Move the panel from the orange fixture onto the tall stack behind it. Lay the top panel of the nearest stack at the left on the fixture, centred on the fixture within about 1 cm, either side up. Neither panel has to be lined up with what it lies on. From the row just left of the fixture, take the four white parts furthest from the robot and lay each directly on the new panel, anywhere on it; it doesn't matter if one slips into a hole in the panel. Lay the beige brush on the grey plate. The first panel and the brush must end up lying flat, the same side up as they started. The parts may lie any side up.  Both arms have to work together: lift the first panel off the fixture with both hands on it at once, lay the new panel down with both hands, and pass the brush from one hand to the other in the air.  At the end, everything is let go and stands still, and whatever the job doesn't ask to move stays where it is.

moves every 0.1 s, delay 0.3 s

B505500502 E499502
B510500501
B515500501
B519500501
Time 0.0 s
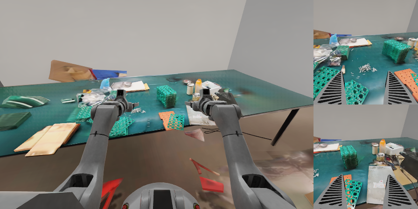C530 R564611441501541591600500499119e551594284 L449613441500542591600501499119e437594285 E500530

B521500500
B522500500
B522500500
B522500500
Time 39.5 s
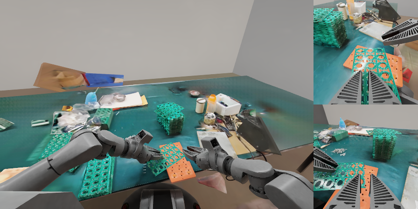C530 R539638366457552573586500551027e595591222 L507645365561568541556500417017e398573272 E500530

R503503500 L514503507
R503503500 L505497505e504503501
R503503499 L501498502e502503497
R503503499 L501501498
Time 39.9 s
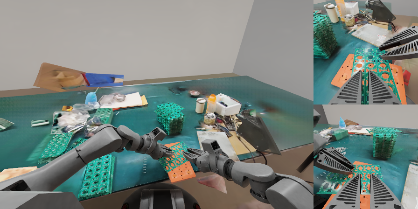C530 R539639365457553573586500551027e595591220 L522647369563569536550500413017e407576283 E500530

R503503500 L500502497
R503503500 L499502498
R503503500
R503503500
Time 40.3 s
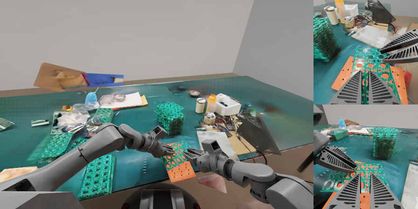C530 R539639365457553573586500551027e595591220 L523646371564568537549501413017e408577283 E500530

R503503500
R503503500
R501502499
hold
hold
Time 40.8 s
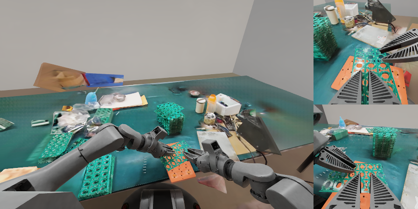C530 R539639365457553573586500551027e595591220 L523646370564568537549501413017e408577283 E500530

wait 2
R500504499
R500507498499501501500
R500510498
R499511499
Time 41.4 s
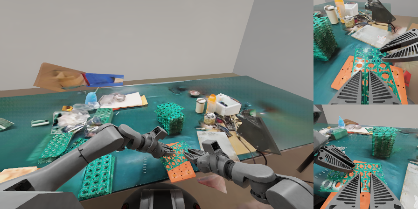C530 R540640365458553574586499550027e595591220 L522646370564568537549501413017e408577283 E500530

R499509499
R499507500
R499505500
R500504500
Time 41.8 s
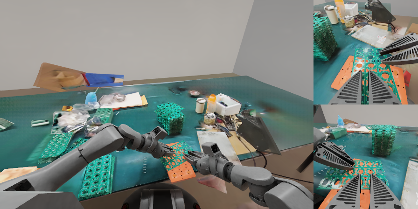C530 R540643364458553574587500549027e594591219 L522646370564568537549501413017e408577283 E500530

R499502500
R499502500
R499502500
hold
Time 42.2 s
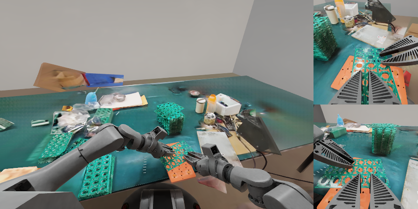C530 R540645364458553574587500549027e594591219 L522646370564568537549501413017e408577283 E500530

R498500500500499500495
R498500500500499500495
R499500500500500500489
R499499500500500500489
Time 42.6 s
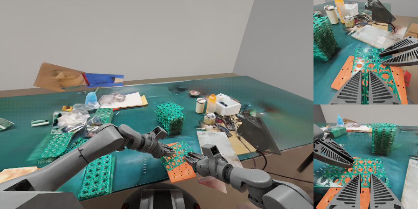C530 R540646364458553574587501549025e593591219 L522646370564568537549501413017e408577283 E500530

R499499500500500500491
R499499501500500500495
R499499501500500500495
R499500500500500500495
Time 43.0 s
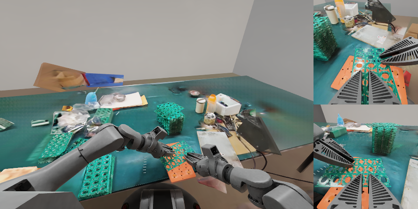C530 R540646364458553573587501549017e593591219 L522646370564568537549501413017e408577283 E500530

R499500500500500500505
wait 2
R499507501502500499500 L500507500502500499500
R499515501503499499500 L500515500503500499500
R500519499502500500500 L500520499502500499500
R500519499502500499500 L500519499502500499500
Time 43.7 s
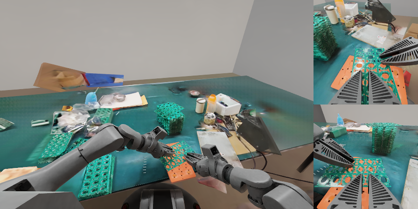C530 R540646364458553574587500549017e593591219 L522647370564568537549501413017e408577283 E500530

R499516499 L500516499
R500514500 L501514499
R500508501 L501508501
R500504501 L501504501
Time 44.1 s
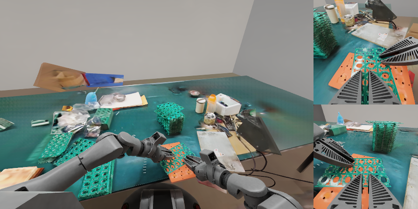C530 R540653364459551575587497550017e592591218 L522654370564566539549503413017e408579280 E500530

R500502501 L501502501
hold
hold
hold
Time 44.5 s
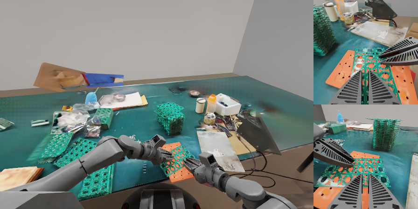C530 R540656364459551575587497550017e591592218 L522657370564566539549503413017e409579280 E500530

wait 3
R500499500500500501514 L500499501500500499514
R500499500500500501510 L500499500500500500514
R500498500500500500505 L500498500500500500510
R501497501 L500497500
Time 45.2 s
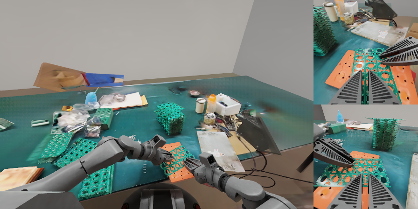C530 R540657364459551575587497550019e591592218 L522657370564566539550504413019e409579279 E500530

R502488501 L497487500499501501500
R504479502 L494478500499501503500
R514477504499499501506 L486480502497504509500
R524481506498498501506 L479488503495507513500
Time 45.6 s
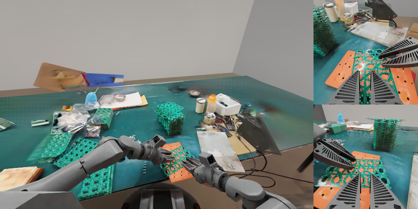C530 R539655364458551575587497550027e592592218 L522656370564566539549503413030e409579280 E500530

R530488509498497500512 L476491508496507514495
R531492510498496500510 L475492511497506514495
R525495509499498500505 L480494509498504510500
R524494510499498500509 L480493510499504510500
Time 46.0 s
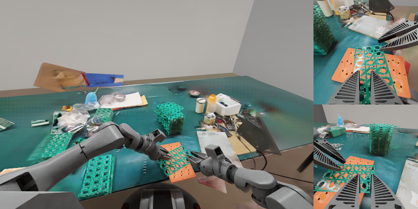C530 R546647367457551574586498551033e596590221 L517652369558576530542504410029e407572288 E500530

R529492512499497501509 L478498506497505512500
R526493511500498500505 L482494509498503509500
R521494510500498500507 L481492511498504510495
R522493510499498501506 L476496506496506514495
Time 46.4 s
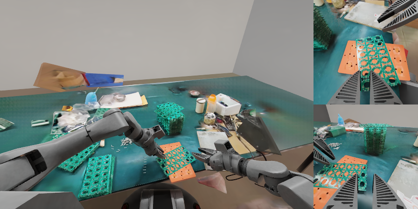C530 R557645371453553571583499555045e602589226 L509653369547586522534506406025e409563298 E500530

R517494508 L473491512496507515493
R506496504 L474490513497507514495
R500497501 L475489514497506514495
R500497501 L476491512497506515500
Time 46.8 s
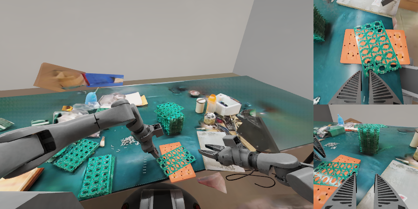C530 R566644374451553569582500558052e606587230 L500654369532594513525505403019e413553308 E500530

R500497501 L479494512497506513500
R500498501 L484497511498505511500
R500498500 L488499509498504508500
L495498506499503504500e515483508
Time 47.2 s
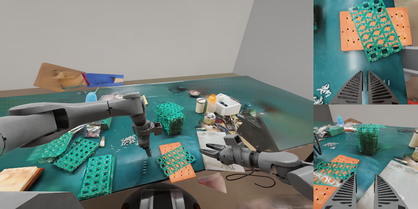C530 R567643375452553569582500558052e606587231 L489654371512599504514502401013e422541318 E500530

L498501505e509488505
L500502506501500501500
L500504502
L501505500
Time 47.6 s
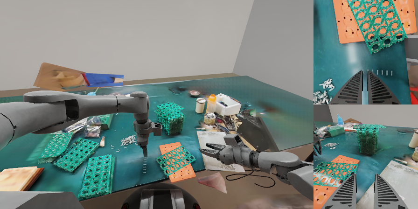C530 R567643375451553569582500558052e606587231 L484656372502600500509500400013e429535323 E500530

L500506499499501501500
L499507498
L500505499
L500503499
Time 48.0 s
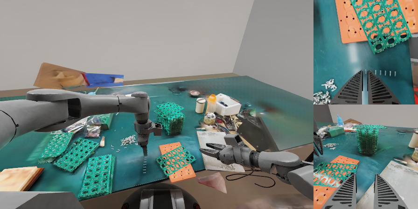C530 R567643375451553569582500557052e606587231 L483657374501600501509501400013e431534323 E500530

hold
Le502496501
Le502496501
L501497502
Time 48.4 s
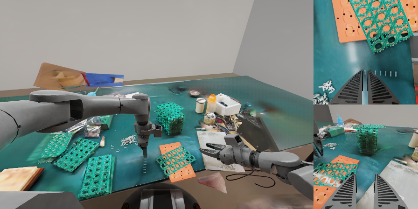C530 R567643375451553569582500557052e606587231 L483659373501600500508500400013e432535324 E500530

L501498501
hold
hold
hold
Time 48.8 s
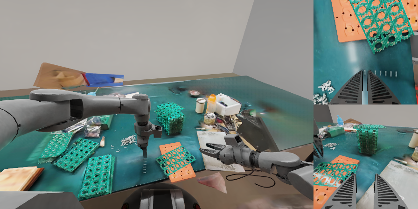C530 R567643375451553569582500557052e606587231 L483660373500600500508500400013e433534324 E500530

L500501500
L499504501
L499507500
L499507498
L499505498
L499504498
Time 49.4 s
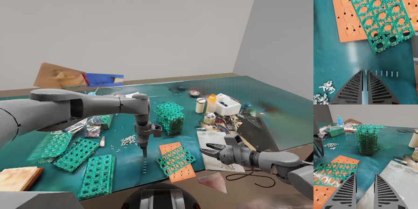C530 R567643375451553569582500557052e606587231 L483660374501600501508501400013e433534324 E500530

L500504498
L500504498
L500503499
L499502499
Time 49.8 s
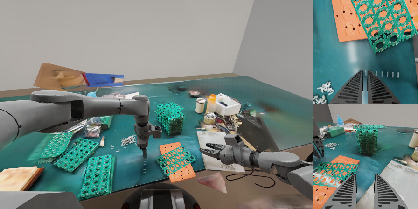C530 R567643375451553569582500557052e606587231 L483661374501600500508500400013e433535324 E500530

L499502499
L500502499
hold
hold
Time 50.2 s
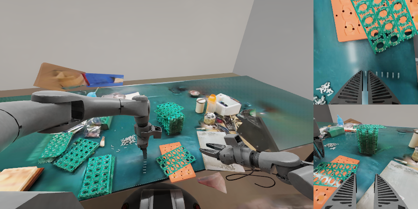C530 R567643375451553569582500557052e606587231 L483662374501600500508500400013e433536324 E500530

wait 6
L499501500500499500487
L499501500500499500487
hold
hold
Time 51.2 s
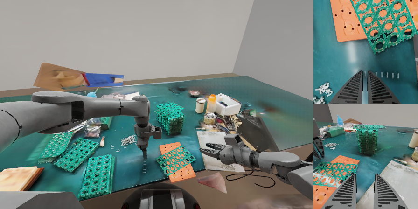C530 R567643375451553569582500557052e606587231 L483662374501600500508500400008e433536324 E500530

hold
L501488499
L502475499
L520473495
L538478491500500498498
L553488485
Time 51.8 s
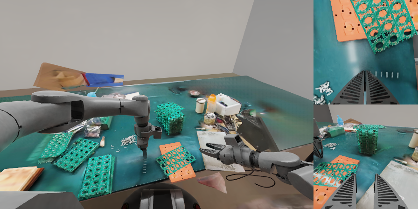C530 R567643375451553569582500557052e606587231 L483660373500600500508500400002e434535324 E500530

L556495484500500497498
L558500481500500497498
L557502480499500498498
L556503480499500498498
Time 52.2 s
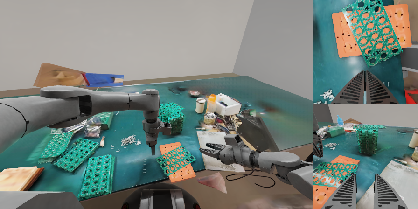C530 R567643375451553569582500557052e606587231 L498653370503600501508501400002e440533325 E500530

L554503481500500497498
L534510486
L514516492e515504497
L503511498e508499499
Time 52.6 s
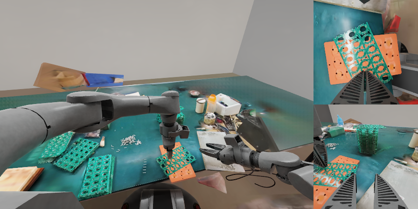C530 R567643375451553569582500557052e606587231 L520654364506600502508501400002e453537325 E500530

L502501501
L501498501
hold
hold
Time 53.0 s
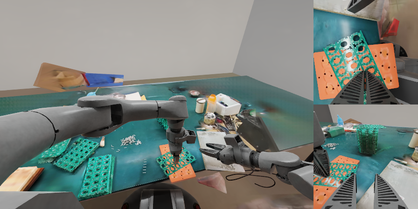C530 R567643375451553569582500557052e606587231 L526658361507600501509501400002e459539324 E500530

L501499500499500500514
L501498500499500500510
L501497500500500500507
L500496499
L494489500
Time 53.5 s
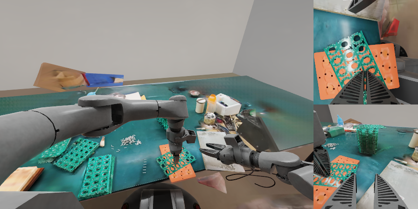C530 R567643375451553569582500557052e606587231 L526658362507600501509500400008e460539324 E500530

L487482502
L470487506500499501500
L455494509499499502500e469483505
L446499509499499503500e466482503
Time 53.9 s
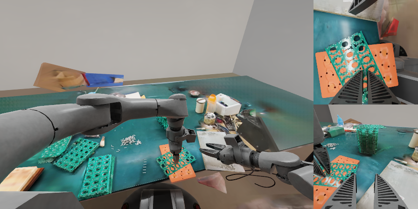C530 R567643375451553569582500557052e606587231 L525656362507600501508501400012e458537325 E500530

L448495516
L448497513501500502500
L447499510500499503500
L452501511
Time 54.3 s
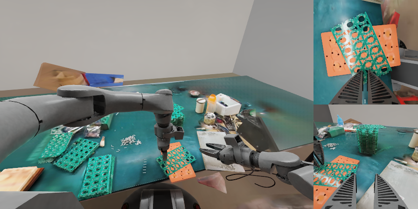C530 R567643375451553569582500557052e606587231 L508654364504600500509500400012e446532326 E500530

L455504511500500502500
L471512507
L487518505
L495514501
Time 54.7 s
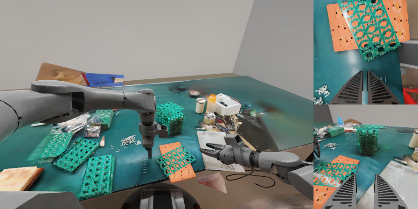C530 R567643375451553569582500557052e606587231 L488655368501600500509500400012e435529325 E500530

L498506498
hold
hold
hold
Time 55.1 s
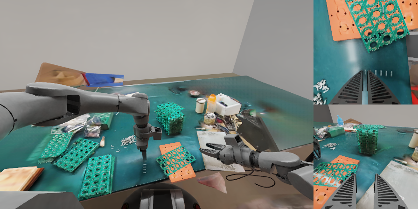C530 R567643375451553569582500557052e606587231 L483660369500600500509500400012e432531324 E500530

L500503500
L500505500
L500505500
L501504500
L501503501
L500503501
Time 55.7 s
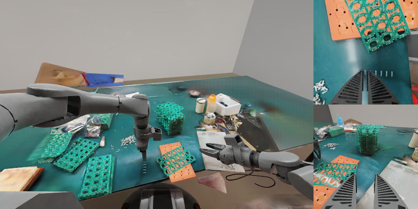C530 R567643375451553569582500557052e606587231 L483661369500600500509500400012e432531324 E500530

hold
hold
hold
hold
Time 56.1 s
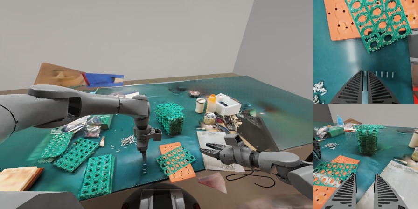C530 R567643375451553569582500557052e606587231 L483662369500600500509500400011e433532324 E500530

L500501500500500500488
L500501500500500500488
hold
hold
hold
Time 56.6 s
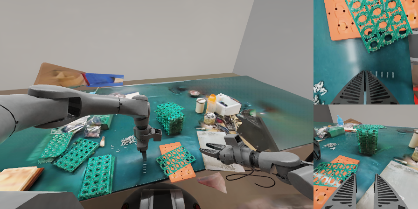C530 R567643375451553569582500557052e606587231 L483662369500600500509500400002e433532324 E500530

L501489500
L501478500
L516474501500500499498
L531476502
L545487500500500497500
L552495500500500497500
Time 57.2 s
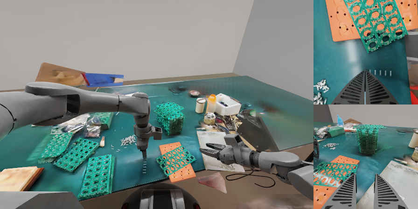C530 R567643375451553569582500557052e606587231 L484658369500600500509500400000e433530324 E500530

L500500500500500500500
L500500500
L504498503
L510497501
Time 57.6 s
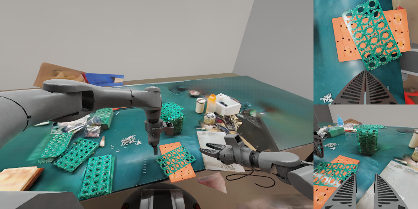C530 R567643375451553569582500557052e606587231 L498653370503600501508501400000e441529326 E500530

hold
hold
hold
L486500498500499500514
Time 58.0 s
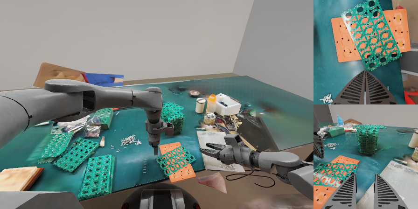C530 R567643375451553569582500557052e606587231 L499653371503600501508501400000e441529326 E500530

L474501497500499500507
L470503497500500501509
L474505498
L481504500
L484503500500500501500
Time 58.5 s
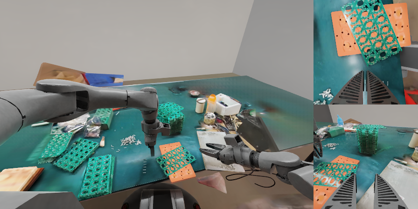C530 R567643375451553569582500557052e606587231 L492654370502600501509500400007e437529325 E500530

L489502500e497495500
L495504500
L499505502
L499507500
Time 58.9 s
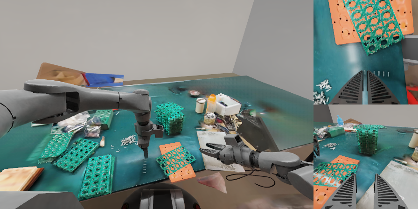C530 R567643375451553569582500557052e606587231 L484656369501600500509500400010e432528324 E500530

L499508498
L499508498
L498508499
L498507499
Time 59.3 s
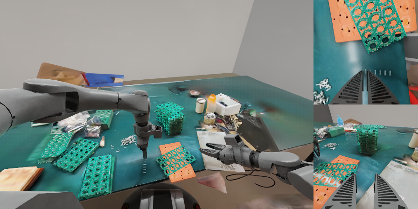C530 R567643375451553569582500557052e606587231 L483657369501600501509501400010e432528324 E500530

L499504500
L499502500e502497501
Le502496501
L502499502
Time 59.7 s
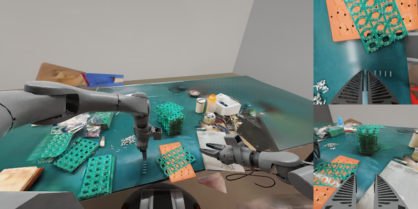C530 R567643375451553569582500557052e606587231 L483660369501600500509500400010e432529324 E500530

L502499501
hold
hold
L502502500500499500500
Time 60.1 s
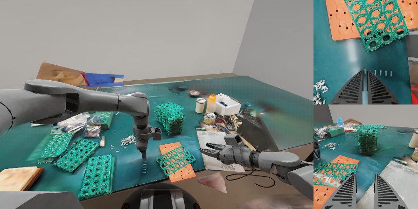C530 R567643375451553569582500557052e606587231 L482660369500600500509500400010e432529324 E500530

L504504500500497500500
L503504500
L501505498
L500504498
L500504498
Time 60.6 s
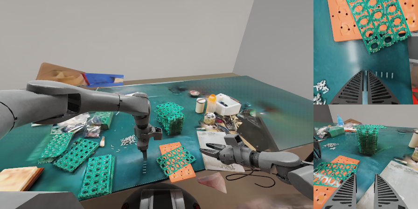C530 R567643375451553569582500557052e606587231 L483661370501600501511501401010e433529325 E500530

L500504499
L500503499
L501502499e503496501
Le503496501
